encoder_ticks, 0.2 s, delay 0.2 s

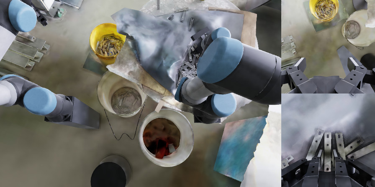R joints -203 -95 156 -161 -81 -56, 336 -356 36, 22 7 -97, 55 -83 6, 20. L joints -204 -117 115 -90 -89 17, 337 400 330, 5 0 -100, -66 -75 -3, 85. Camera -157 -30 1033, 24 -1 -97, 1 -100 1
-263,965,3828,211,1123,1411,20,-278,712,3356,1022,1037,2238,85

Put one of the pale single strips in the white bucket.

-262,968,3830,202,1124,1413,0,-278,712,3356,1022,1037,2238,85
